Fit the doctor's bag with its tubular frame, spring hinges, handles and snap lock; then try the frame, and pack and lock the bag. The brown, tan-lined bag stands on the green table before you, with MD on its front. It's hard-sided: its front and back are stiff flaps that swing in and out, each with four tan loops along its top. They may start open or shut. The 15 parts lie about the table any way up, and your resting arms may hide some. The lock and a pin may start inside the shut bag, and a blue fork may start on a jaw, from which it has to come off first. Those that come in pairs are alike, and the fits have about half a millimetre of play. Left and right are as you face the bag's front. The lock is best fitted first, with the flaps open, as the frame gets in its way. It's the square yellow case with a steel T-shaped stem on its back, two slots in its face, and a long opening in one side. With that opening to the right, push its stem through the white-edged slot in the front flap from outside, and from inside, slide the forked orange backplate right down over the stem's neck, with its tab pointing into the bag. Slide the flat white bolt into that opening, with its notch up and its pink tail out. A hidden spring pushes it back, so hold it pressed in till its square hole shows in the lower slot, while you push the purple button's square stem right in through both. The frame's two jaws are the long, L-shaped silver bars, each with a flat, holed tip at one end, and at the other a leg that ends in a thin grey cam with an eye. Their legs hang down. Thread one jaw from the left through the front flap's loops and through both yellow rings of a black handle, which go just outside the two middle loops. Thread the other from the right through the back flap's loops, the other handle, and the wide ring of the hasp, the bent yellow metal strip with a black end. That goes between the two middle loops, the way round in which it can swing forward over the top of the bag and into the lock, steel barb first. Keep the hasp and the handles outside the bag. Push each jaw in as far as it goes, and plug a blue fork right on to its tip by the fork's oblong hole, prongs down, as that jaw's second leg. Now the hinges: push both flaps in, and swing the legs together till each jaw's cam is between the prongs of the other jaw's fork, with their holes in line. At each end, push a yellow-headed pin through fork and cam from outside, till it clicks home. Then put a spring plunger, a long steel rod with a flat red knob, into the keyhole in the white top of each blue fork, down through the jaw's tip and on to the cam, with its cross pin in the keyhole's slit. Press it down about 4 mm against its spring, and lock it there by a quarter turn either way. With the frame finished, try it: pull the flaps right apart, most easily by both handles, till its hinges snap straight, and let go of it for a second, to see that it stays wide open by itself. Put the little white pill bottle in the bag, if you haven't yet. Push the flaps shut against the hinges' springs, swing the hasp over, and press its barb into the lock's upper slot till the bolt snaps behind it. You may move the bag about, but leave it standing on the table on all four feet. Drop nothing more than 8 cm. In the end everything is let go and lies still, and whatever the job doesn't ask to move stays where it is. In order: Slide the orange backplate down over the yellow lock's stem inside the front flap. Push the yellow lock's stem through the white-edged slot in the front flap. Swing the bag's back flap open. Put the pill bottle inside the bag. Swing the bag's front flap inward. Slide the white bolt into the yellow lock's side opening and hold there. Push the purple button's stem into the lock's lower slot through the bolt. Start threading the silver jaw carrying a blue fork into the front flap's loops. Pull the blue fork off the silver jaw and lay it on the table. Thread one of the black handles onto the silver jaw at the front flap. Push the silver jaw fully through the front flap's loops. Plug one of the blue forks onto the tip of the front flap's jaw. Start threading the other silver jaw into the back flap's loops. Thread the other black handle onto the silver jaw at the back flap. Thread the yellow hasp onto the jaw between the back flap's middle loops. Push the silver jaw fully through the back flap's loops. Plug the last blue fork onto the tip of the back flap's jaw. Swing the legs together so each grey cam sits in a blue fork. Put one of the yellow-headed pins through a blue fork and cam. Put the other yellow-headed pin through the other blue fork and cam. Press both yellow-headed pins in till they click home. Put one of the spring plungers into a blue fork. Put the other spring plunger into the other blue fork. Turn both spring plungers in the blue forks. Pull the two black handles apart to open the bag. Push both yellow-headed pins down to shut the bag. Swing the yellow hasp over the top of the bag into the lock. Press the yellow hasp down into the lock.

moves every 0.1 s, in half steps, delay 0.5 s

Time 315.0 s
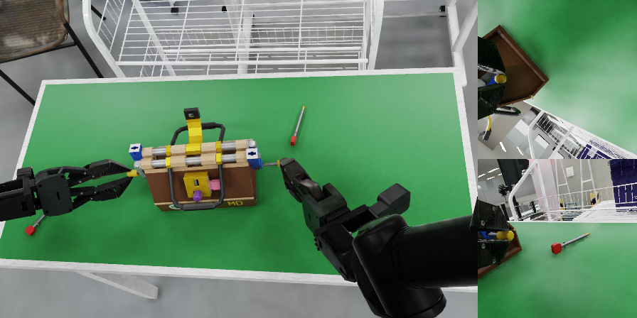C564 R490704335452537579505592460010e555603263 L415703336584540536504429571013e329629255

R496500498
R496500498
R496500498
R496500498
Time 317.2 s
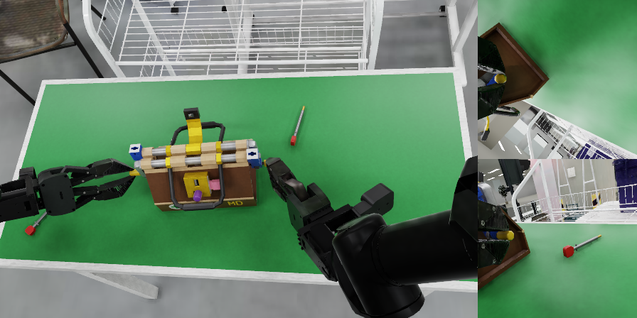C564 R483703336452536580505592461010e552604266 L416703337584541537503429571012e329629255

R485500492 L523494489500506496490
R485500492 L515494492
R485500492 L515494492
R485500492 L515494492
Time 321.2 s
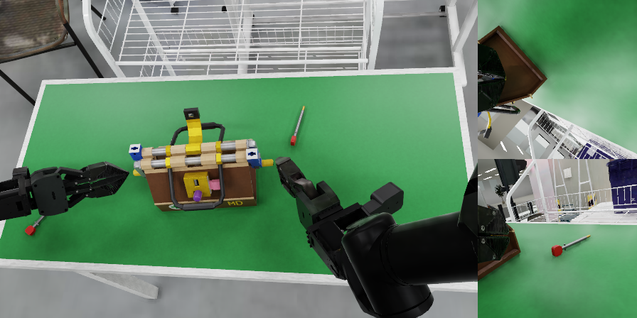C564 R488704337454537581505592461000e553604264 L413702336584540536504429570000e329627255

R484498498500498502500 L516496498500502498500
R479496494498496504500 L517494494
R479496494498496504500 L519492494
R479496494 L517492494e505494511
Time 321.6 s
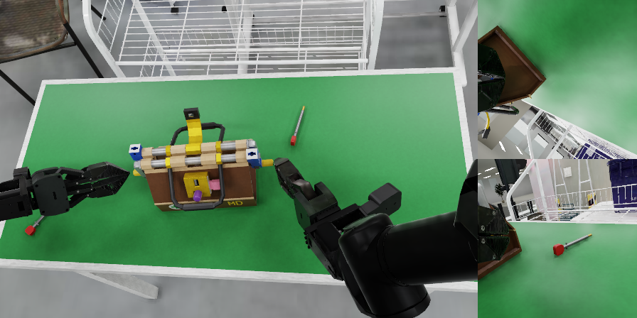C564 R487704337454537581506592461000e553605265 L413703336584540536504429571000e329627255

R479496494 L517492494500504496500e506494513
R479496494 L517492492500506496500
R479496494 L517492494
R479496494 L517492494
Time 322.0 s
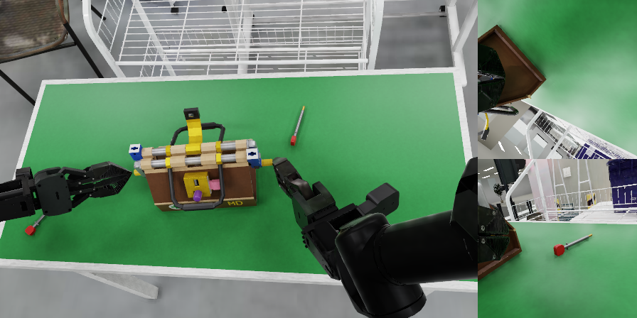C564 R487704337455537581506592461000e552605265 L414703337584541537503429571000e329627256

R479496494 L517492494
R479496494 L517492494
R479496494 L517492494
R479496494 L517492494
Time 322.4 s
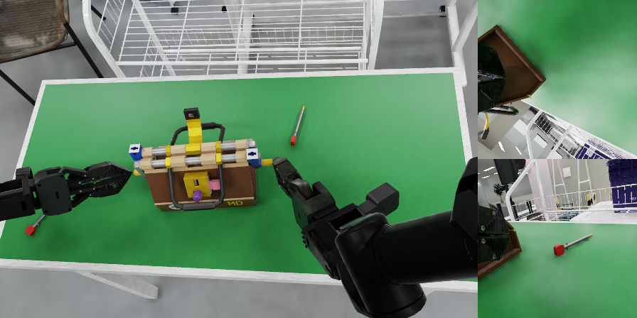C564 R487704337455537581506592461000e552605265 L414703337584541536504429571000e330626257

R479496494 L517492494
R485498496500496502525 L513494494500502498525
R490498497500498500525 L508496497500502498525
R494498497500500500522 L504496498500502498522
R496496500500500500509 L500494502500500500509
R525494503498504502508 L464494504498496502518
R553490504496508504506 L438490501496492502516
R553494502498508504505 L442492501496492502512
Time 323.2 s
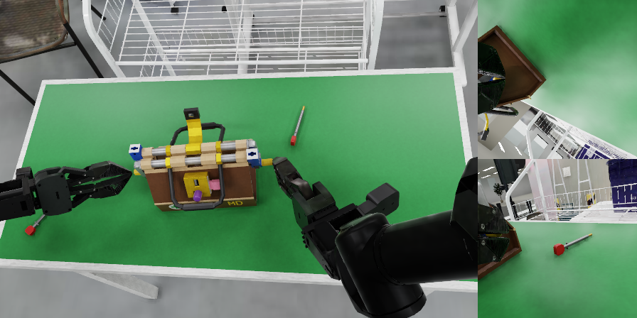C564 R487705337455538581506592461016e553605265 L414704336584541536504430571016e330626257

R525498507493516511500 L459498493487486506505
R505502509488526517500 L462500486479478510500
R495500511486530520500 L461500480477474513500
R497498510486530520500 L467498478475476511500
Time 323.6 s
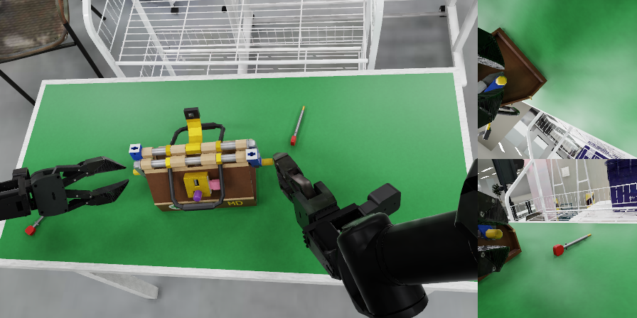C564 R491703337456538581503591459028e554604264 L408703336583542537503431572036e328625254

R499498512486530522500 L467498478475476511500
R501498512488530521500 L464498482477474513500
R505500511488530521500 L466496484477474513500
R509500511486530520500 L466496484477474511500
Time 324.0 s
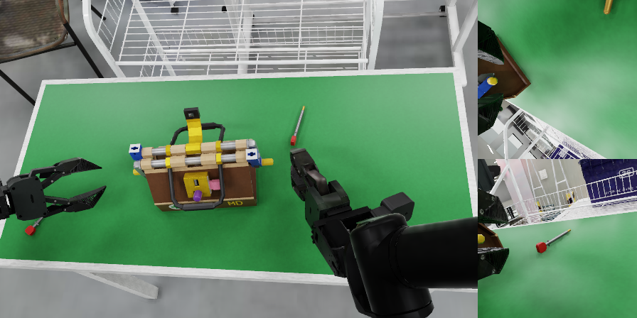C564 R495704338465540585490588454029e557605261 L399703335575551542497439579040e323620248

R512498513486530520500 L466494484477474511500
R514496515488530519500 L464496484477474513500
R516498514488532521500 L466494486479476512500
R516498512488532521500 L464496484477476511500
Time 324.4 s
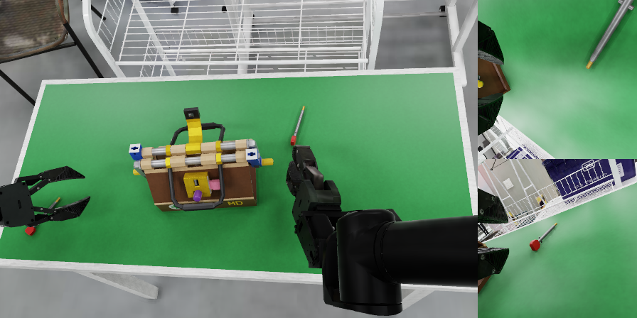C564 R496704341480545587464579450029e557608261 L389705330559568544484456588040e319612238

R516498514488530519500 L462496486477474511500
R518498514488530519500e505516493 L460496488477474513500
R516496514488532521500e504516496 L464496488479474512500
R516500512486532522500 L464496488479474512500
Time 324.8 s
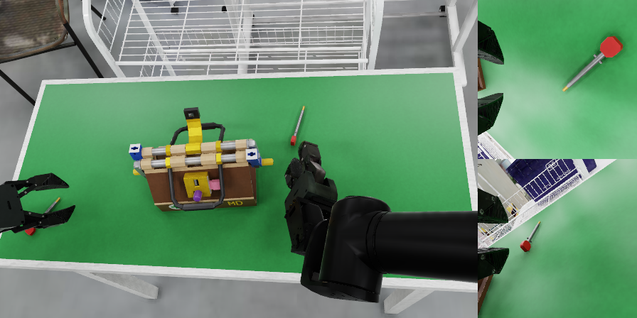C564 R500705342492553585442567453029e558610260 L381706326543580541470469590040e318609234

R510498515488530519500 L462498488477474513500
R508498517488532519500 L461496492477474513500
R504498516488532519500 L457496493478474515500
R506498517488530519500 L457496493479474512500
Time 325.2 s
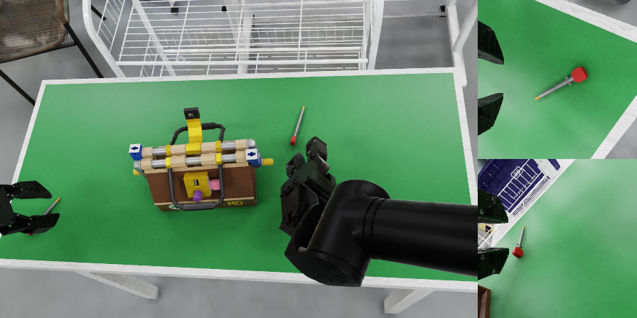C564 R503706344503561579423552463029e558612260 L372707322528590533454482587040e318609236

R504498516488530519500 L459498491479472512500
R502498516488532519500 L456500489477472513500
R498498516488532521500 L459498491477474513500
R498500516488532521500 L457498491477472513500
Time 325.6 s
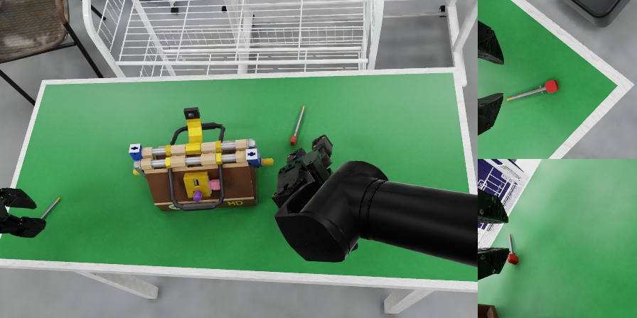C564 R505706346511570571410537478029e556613261 L363708318513597520439492579040e320610243

R496500515488532519500 L476498499487482508500
R491500513488532519500 L493498505498494502500
R489498513488532519500
R487498514488532519500
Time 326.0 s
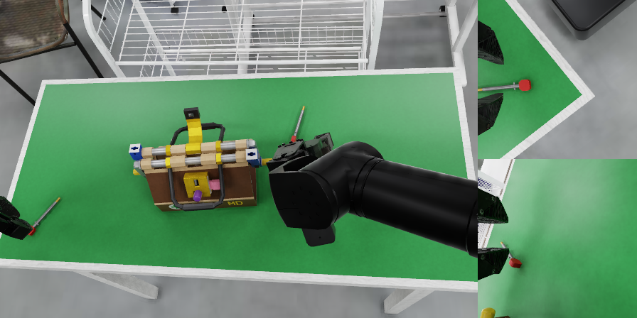C564 R505707348515578561403524493029e554614263 L355708314503600506427498569040e323611251

R482498514491522513500e479520512
R479500512497510506500e481520510
R479504506496506504500
R485502506496506504500
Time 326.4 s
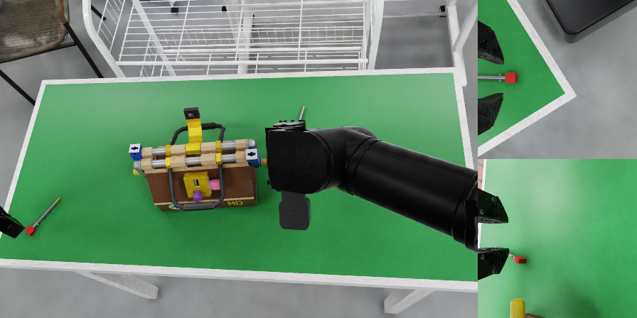C564 R503707349515586548402508517029e550616266 L351708313498600498421499561040e326612256

R487500508498506504500 Le501486506
R487500508 Le501484506
R485500506498504502500 L492498503
R487500506 L496500502
